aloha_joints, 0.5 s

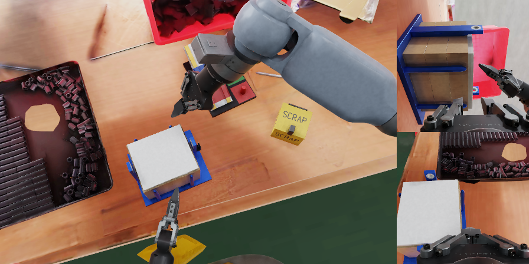R joints 1 64 -27 81 7 -38 -74, 517 52 142, -3 58 -81, 100 7 1, 0. L joints 106 -82 -28 -118 -88 19 19, 348 92 108, 89 -45 -1, 1 -1 100, 28. Camera 210 80 837, 34 -9 -94, -27 -96 0
[1.843, -1.428, -0.492, -2.067, -1.529, 0.339, 0.339, 0.28, 0.011, 1.125, -0.473, 1.408, 0.119, -0.662, -1.284, 0.00]

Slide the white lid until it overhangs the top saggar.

[1.836, -1.328, -0.429, -2.065, -1.588, 0.244, 0.339, 0.28, 0.089, 1.264, -0.599, 1.277, 0.173, -0.617, -1.237, 0.00]
